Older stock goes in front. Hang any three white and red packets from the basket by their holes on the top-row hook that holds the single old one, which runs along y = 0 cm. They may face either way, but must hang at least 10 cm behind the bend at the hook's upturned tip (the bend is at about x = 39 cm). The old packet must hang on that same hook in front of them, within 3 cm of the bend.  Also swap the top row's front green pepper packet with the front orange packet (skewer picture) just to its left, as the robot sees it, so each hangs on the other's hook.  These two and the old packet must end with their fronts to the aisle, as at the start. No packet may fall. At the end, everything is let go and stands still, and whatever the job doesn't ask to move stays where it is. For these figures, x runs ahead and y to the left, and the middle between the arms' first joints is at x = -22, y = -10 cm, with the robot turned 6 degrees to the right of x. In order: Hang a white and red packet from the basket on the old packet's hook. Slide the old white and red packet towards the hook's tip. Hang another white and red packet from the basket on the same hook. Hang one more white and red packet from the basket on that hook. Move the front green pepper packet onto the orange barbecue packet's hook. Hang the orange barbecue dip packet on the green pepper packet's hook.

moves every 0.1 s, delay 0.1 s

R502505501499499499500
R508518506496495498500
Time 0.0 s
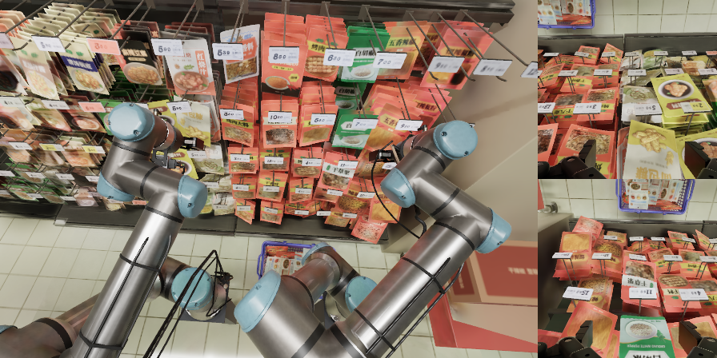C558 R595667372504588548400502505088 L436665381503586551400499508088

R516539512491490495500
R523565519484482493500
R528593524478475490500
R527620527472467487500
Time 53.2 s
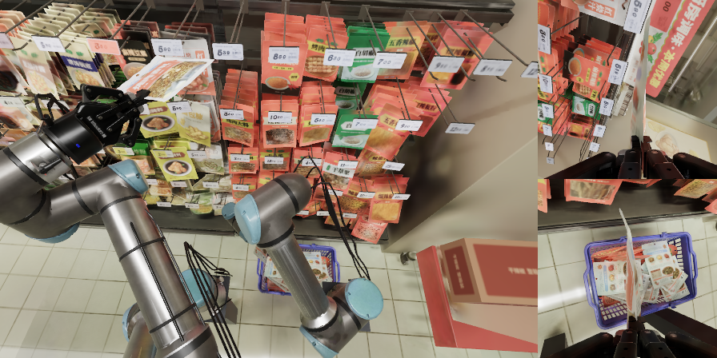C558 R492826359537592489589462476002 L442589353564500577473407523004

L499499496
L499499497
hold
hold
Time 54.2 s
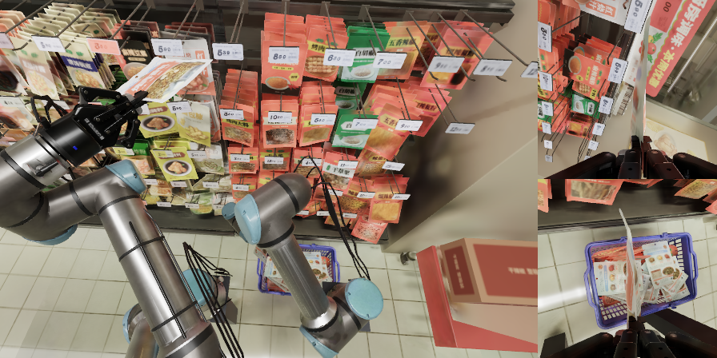C558 R492825359535593489590463478002 L442589352564500577471407524004

R483455516500487516498
R480442520502483520498
R477429522504479524498
R476417523506475526498
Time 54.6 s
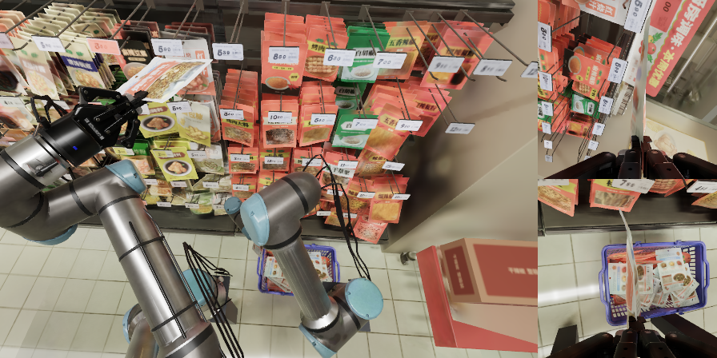C558 R488814363523597493596476488002 L442588351564500577471407524004

R475407523509471528498
R477399522513467529498
R479392519517464529498
R482388515521462528498
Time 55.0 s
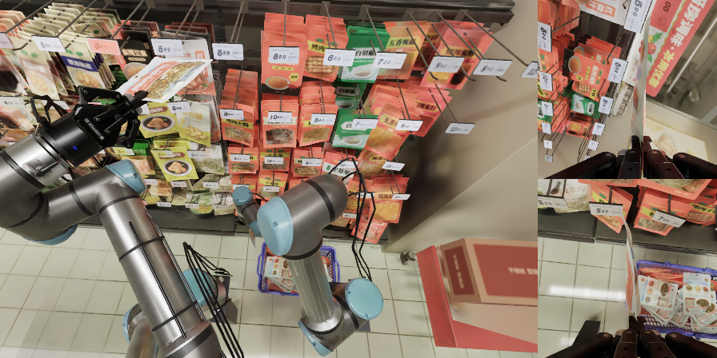C558 R482794368503600502600497508002 L442588351564500577471407524004

R485386511524461526498
R488386505527461523498
R491388500530462520498
R494393495532463517498
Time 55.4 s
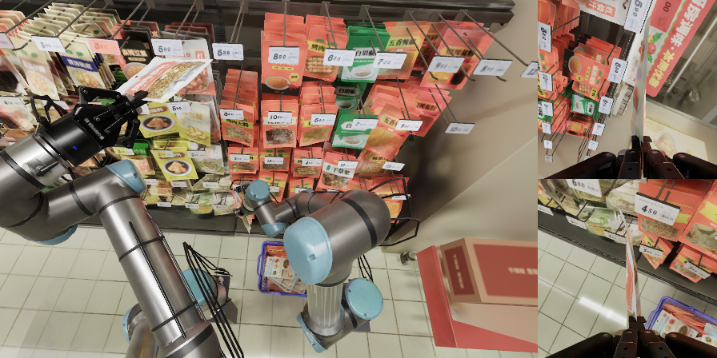C558 R478764371475595519588515544002 L442588352564500577471407524004

R497400490532466515498
R499410487532469512498
R501421485530472509498
R502433485527477507498
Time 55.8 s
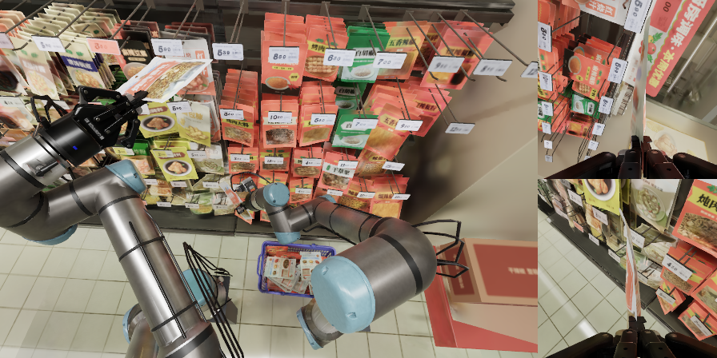C558 R477740369456583533571509570002 L442588352564500577471407524004

R502447486522481505498
R502462489517487503498
R501476493511491502498
R501486496506495501498
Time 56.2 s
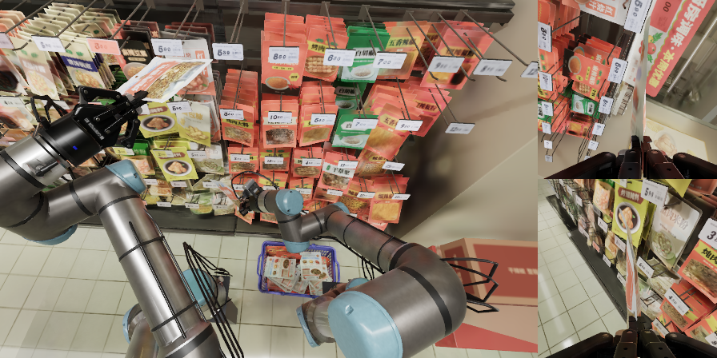C558 R477729366448576540560499580002 L442588352564500577471407524004

R500493498503497501498
R500497499
hold
hold
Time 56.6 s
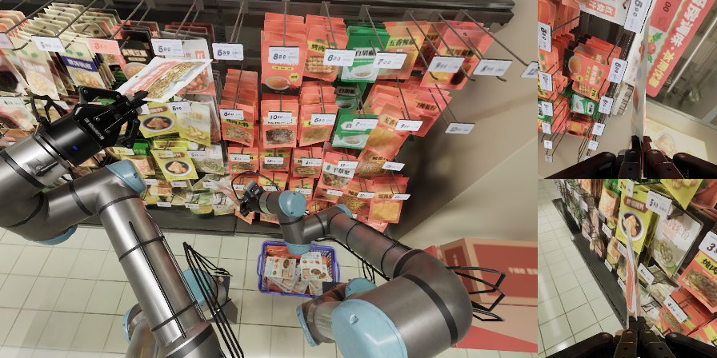C558 R478726366446574541557496582002 L442588352564500577471407524004

hold
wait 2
R498495503500501502498
R494482511499502507498
R488460523498504516498
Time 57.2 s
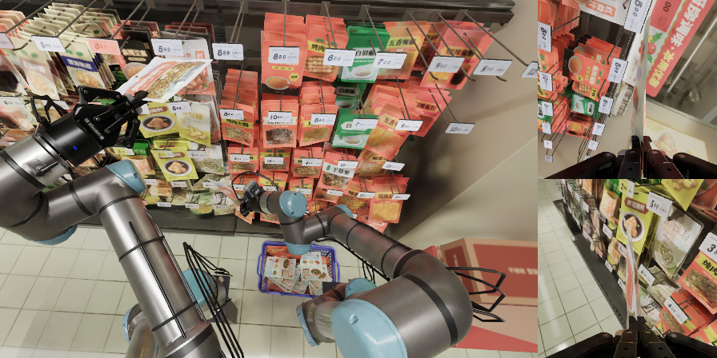C558 R477726366446573541557497582002 L442588352564500577471407524004

R482434537497506525498
R481408548496506533498
R483385554496505540498
R489405543497503532498
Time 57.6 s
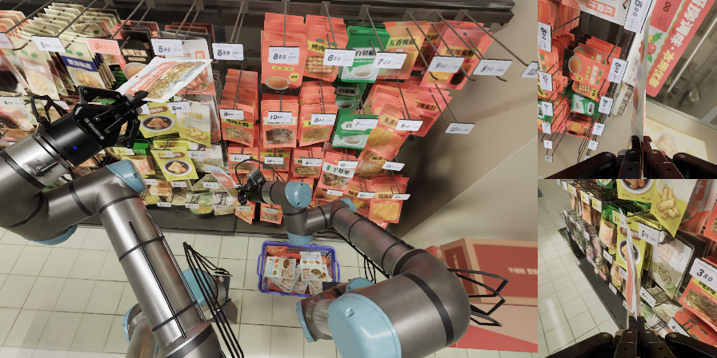C558 R473709375433561542560512579002 L442588352564500577471407524004

R495393541497501534498
R503385536497499534498
R511374532497496535498
R511400523497496527498
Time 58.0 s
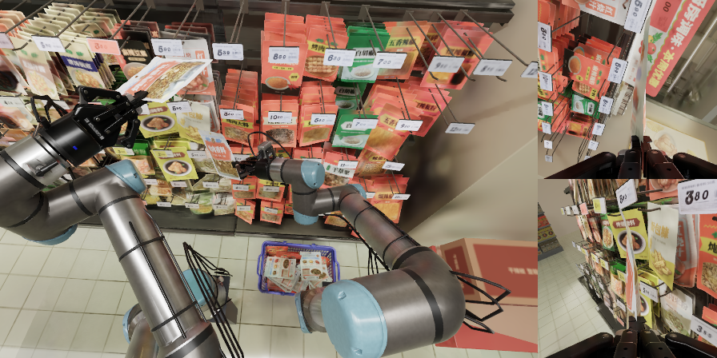C558 R472687384420542542556529578002 L442588352564500577471407524004

R516402517498494525498
R519411510498493522498
R520419505499493520498
R518435502499494515498
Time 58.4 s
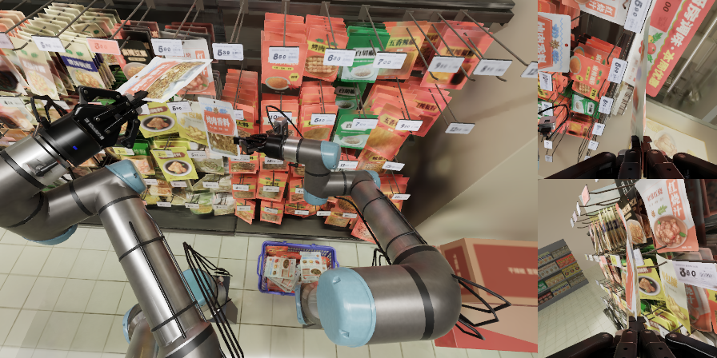C558 R476659389410522537543543580002 L442588352564500577471407524004

R513456500499496510498
R508474500499497506498
R504486500500499503498
R502493500
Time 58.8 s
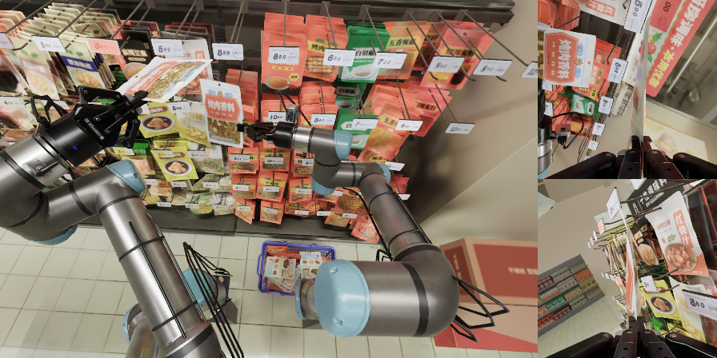C558 R479649389407514533536547581002 L442588352564500577471407524004

R501497501
hold
hold
hold
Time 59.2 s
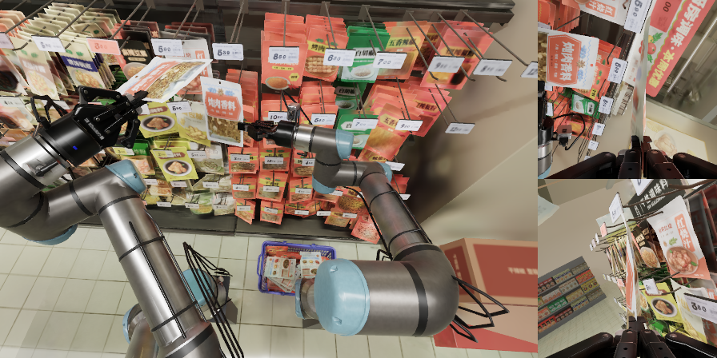C558 R479648389407514534536547581002 L442588352564500577471407524004

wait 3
R499499506501501503498
R499498512502503506498
R499496517503504509498
R500496517503505509498
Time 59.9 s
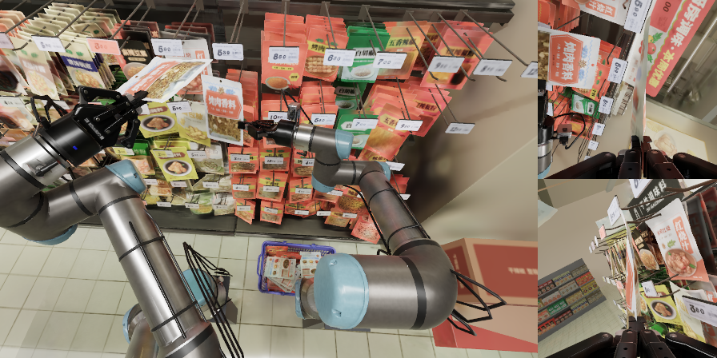C558 R479648391407511535536547581002 L442588352564500577471407524004

R500495519503505510498
R500495520503505510498
R499495521503505510498
R499495521503505510498
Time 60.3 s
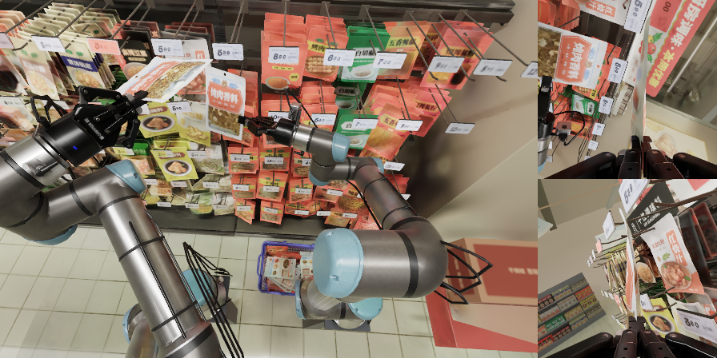C558 R479647396408502539536548580002 L442588352564500577471407524004

R499495520502504508498
R500495518502503506498
R500495517501502504498
R500496514
